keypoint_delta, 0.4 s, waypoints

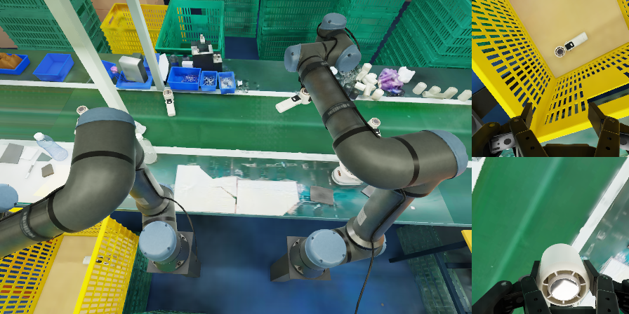R 322 710 751, 0 100 -1, 48 -1 -88, 54. L -661 866 200, 21 98 3, -83 17 53, 70. Camera 1023, 2 85 52, 100 -3 0

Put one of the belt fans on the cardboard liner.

R442452482527499469474500534 L567445536453497475486512524
